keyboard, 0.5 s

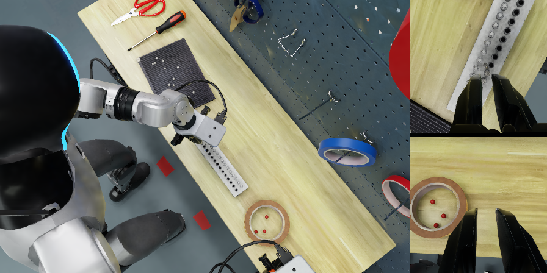R 171 770 -47, 55 71 43, 61 1 -79, 17. L -9 822 232, 32 94 -14, -49 4 -87, 11. Camera 873, 0 96 28, 100 0 0

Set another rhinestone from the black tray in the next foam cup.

R> x1 L> a27 r2 w65 i17 e43 x1
